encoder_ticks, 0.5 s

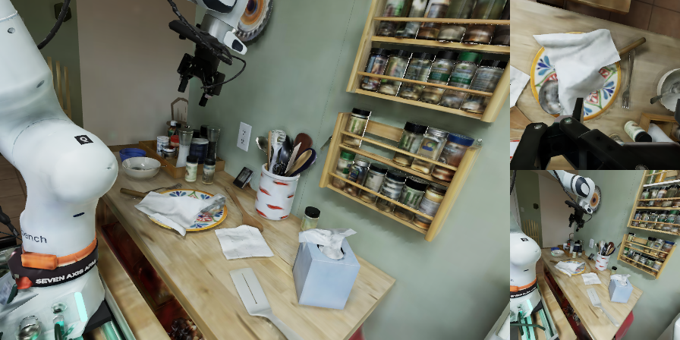R joints 11 -25 4 -124 15 91 2, 353 167 378, -22 18 -96, -17 96 21, 88. Camera -81 -524 514, 69 63 -37, 71 -68 17
2172,1761,2099,632,2216,3084,2067,88

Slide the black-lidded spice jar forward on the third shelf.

2136,1724,2056,644,2160,3132,2011,48
